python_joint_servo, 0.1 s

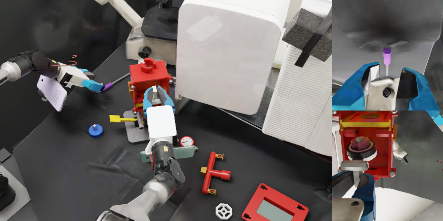R joints 12 80 -37 -52 -44 -6, 427 -41 269, 73 68 -10, -68 73 -2, 10. L joints 12 101 -72 -21 39 -5, 503 267 57, 59 -14 -79, 24 97 0, 37. Camera -191 -482 1119, 53 34 -78, 54 -84 0
right.servo_j([0.217, 1.404, -0.640, -0.903, -0.766, -0.106])
right.gripper.move(0.010)
left.servo_j([0.208, 1.766, -1.261, -0.365, 0.677, -0.094])
left.gripper.move(0.037)

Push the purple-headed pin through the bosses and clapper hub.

right.servo_j([0.249, 1.495, -0.695, -0.877, -0.794, -0.128])
right.gripper.move(0.000)
